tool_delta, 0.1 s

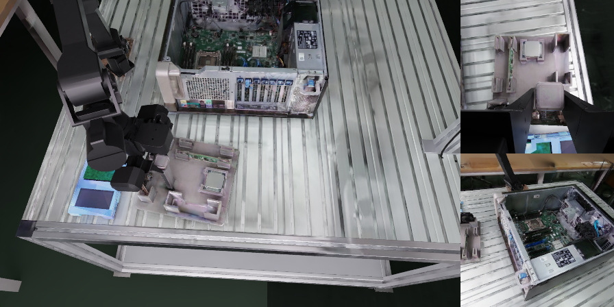R -152 608 291, 40 91 -8, -20 1 -98, 27. Camera 749, 0 89 46, 100 0 0

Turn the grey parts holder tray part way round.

R498509497509501478473
